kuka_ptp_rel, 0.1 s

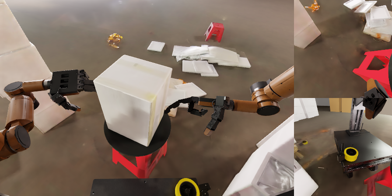R joints -21 39 129 79 -110 -69 53, 422 -214 172, -82 30 -49, -55 -63 54, 150, tips -94 -46 167, -183 -206 118, -159 -230 113, -37 -90 43, -19 -109 36. L joints -106 -78 -143 65 -90 -110 -71, 617 319 128, 8 -13 -99, 69 -71 14, 151, tips -95 46 167, -184 208 115, -160 232 111, -37 91 43, -18 109 35. Torso joints 256. Base. Head 0 46. Camera 95 3 690, 69 -2 -72, -1 -100 1

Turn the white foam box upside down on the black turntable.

R: PTP_REL {A1 0.21, A2 1.08, A3 0.59, A4 -0.87, A5 0.46, A6 0.69, A7 0.59}
R: SET_middle({middle_x 1.3, middle_y 1.2, middle_z 1.2})
L: PTP_REL {A1 0.28, A2 -1.40, A3 0.17, A4 1.92, A5 0.19, A6 0.51, A7 -0.64}
